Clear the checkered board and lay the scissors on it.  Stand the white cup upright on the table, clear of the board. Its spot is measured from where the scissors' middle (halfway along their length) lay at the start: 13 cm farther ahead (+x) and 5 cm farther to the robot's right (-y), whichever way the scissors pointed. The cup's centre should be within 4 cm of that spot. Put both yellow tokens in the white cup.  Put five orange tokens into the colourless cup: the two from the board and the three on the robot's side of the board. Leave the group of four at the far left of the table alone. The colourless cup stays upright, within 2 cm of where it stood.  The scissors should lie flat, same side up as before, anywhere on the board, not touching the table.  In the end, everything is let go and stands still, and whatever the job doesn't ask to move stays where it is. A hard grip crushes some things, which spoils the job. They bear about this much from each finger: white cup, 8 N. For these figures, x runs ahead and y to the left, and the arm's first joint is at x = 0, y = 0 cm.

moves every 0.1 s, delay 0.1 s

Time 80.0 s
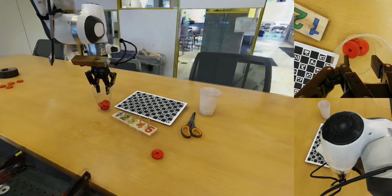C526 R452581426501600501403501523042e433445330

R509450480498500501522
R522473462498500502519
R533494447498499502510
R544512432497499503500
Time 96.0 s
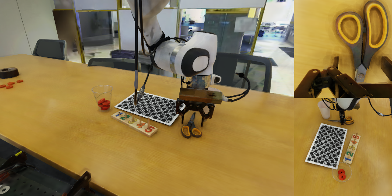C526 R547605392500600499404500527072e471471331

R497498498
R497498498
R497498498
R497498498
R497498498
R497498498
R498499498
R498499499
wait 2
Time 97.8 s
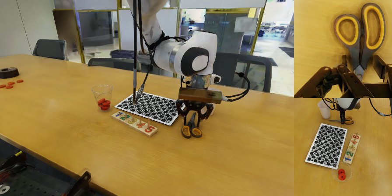C526 R546604391500600499404500527048e471471331

R501494500500500500460
R501488500500500500460
R498474503
R494461506
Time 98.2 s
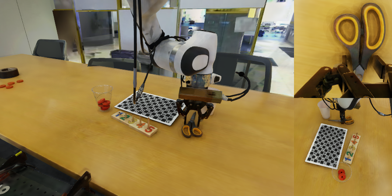C526 R547603392500600499404500527048e471470331

R481461518500492500490
R469466528500483499490
R454478542501471498490
R444489550500463497490
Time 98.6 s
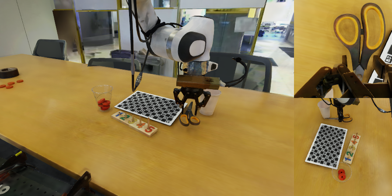C526 R542593399500600501402500520048e467465330

R442495553500460497490
R445497555501459496490
R457502548502462496490
R467505542503467495490
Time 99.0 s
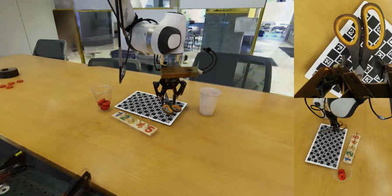C526 R522591415500600502402500483048e461463334

R483516528502477496490
R495526519502486496490
R504530511501492497490
R509529508501495497490
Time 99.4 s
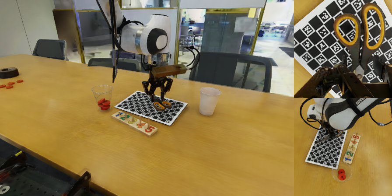C526 R513594423501600503407502463048e459464337

R511522508502496497490
R512515509502496497490
R513509510502496497490
R513505510502496497490
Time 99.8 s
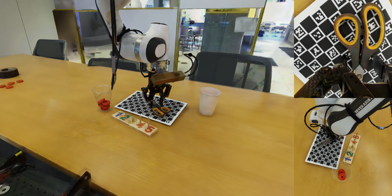C526 R512600423501600503407502462048e460467338

R513504510502496497490
R513503510502496497490
R513504509502496497490
R513504509501497497490
R511504508501497498490
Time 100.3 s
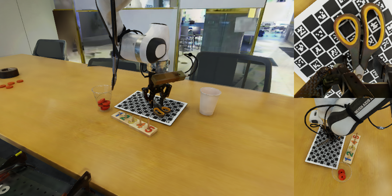C526 R513600423502600504408503461048e460468338

R507504506
R504503504
R501501502
R499499501
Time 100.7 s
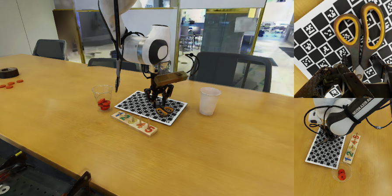C526 R516601425504600504409505459048e461470339

R498499500
R497499499
R498499499
R498499498
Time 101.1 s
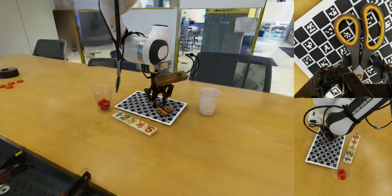C526 R516601425503600505409505459047e462470339

R498499498
R499500498
R499500498
R499500498
R499500498
R499500498
R499499498
R499500498
R499500498
R498500498
R498499498500501500522
R499499499500501500523
R499498499500501500523
R499498499500501500516
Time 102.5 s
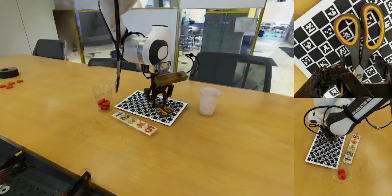C526 R516601425503600505409505459058e462470339

R499492499500501500507
R499485499
R499467498
R498451496
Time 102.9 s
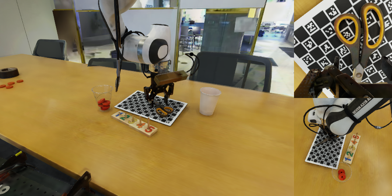C526 R516600426504600505409505459070e461468338

R493433487499501501518
R489420479499501501518
R484420470499501502516
R480425463499501502506
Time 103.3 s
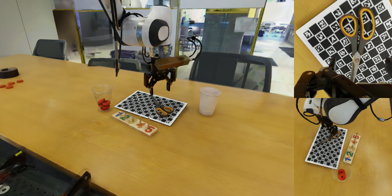C526 R516582424505600505409507459085e457459333

R480441464
R480455467
R483470475
R486479482
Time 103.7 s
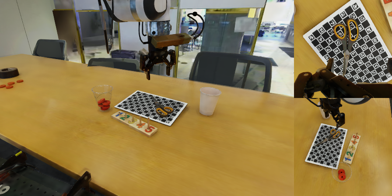C526 R512562415506600504409507460088e450446322

R489487488
R492490492
R494494496
R495495498
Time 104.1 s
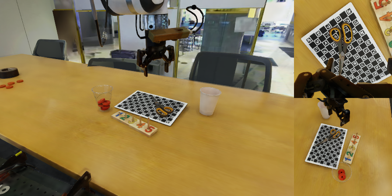C526 R511559412506600504409507460088e448443319

R496496500
R496497500
R496497501
R496497501
